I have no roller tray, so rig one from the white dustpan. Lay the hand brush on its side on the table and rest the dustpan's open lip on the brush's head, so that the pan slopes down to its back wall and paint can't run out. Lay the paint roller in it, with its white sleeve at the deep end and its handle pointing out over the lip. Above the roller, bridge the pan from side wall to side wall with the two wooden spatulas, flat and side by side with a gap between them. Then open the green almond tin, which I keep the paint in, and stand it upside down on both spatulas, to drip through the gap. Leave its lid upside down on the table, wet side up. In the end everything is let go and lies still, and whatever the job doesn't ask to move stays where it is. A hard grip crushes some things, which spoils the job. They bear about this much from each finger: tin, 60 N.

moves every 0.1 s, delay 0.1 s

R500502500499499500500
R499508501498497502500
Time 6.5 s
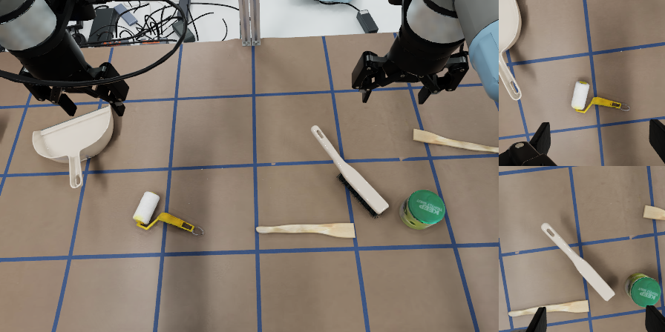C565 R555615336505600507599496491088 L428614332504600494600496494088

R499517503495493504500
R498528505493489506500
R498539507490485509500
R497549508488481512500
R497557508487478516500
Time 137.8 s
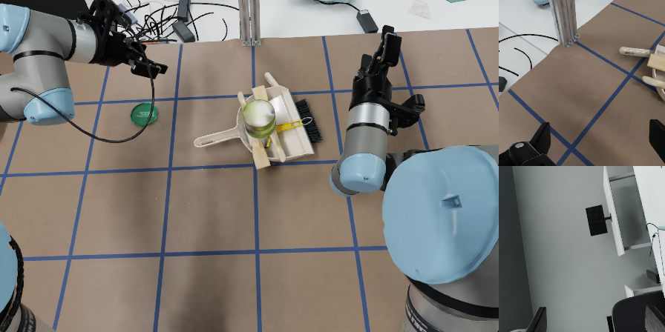C565 R562627387521493597482598511088 L432645393547576545569501427088

L486493502
L494495501
L497496501
L499496500
L500497500
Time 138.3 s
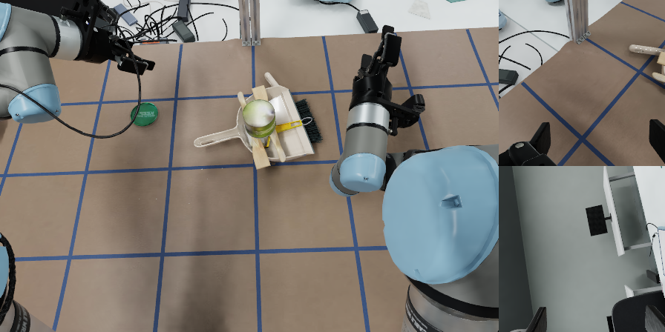C565 R562627387521493597482598511088 L429643394547576546569500428088

hold
hold
hold
hold
hold
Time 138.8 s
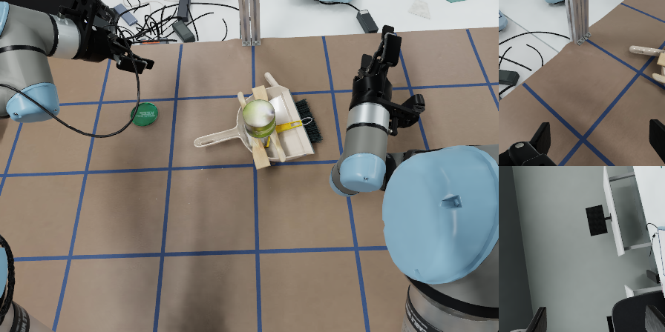C565 R562627387521493597482598511088 L429643394547575546569501428088

hold
hold
hold
hold
hold
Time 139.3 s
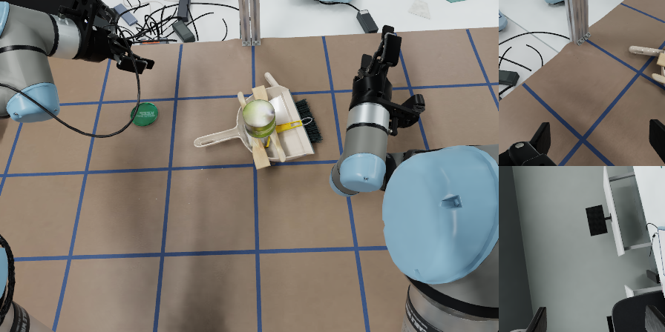C565 R562627387521493597482598511088 L429643394547575546569501428088

hold
hold
hold
hold
hold
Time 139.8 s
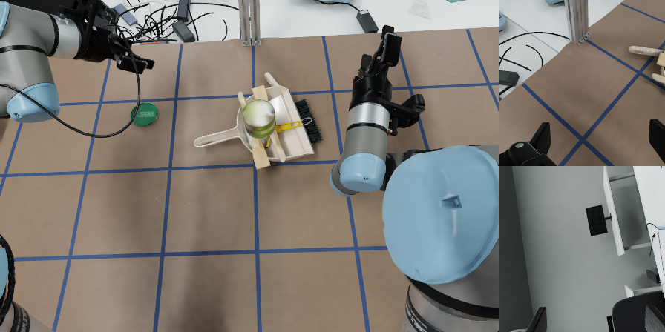C565 R562627387521493597482598511088 L429643394547575546569501428088

done
